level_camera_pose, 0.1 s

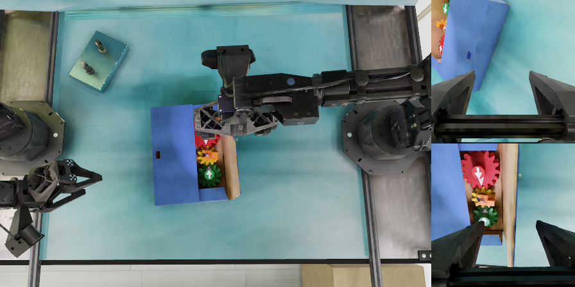R 37 627 143, -3 100 -1, 100 3 8, 61. L -276 665 27, 61 79 5, -71 58 -40, 64. Camera 823, 0 98 18, 100 0 0
R509657286497600499600503508061 L431666257561579505429558460064

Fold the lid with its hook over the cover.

R511655284506600500600494507061
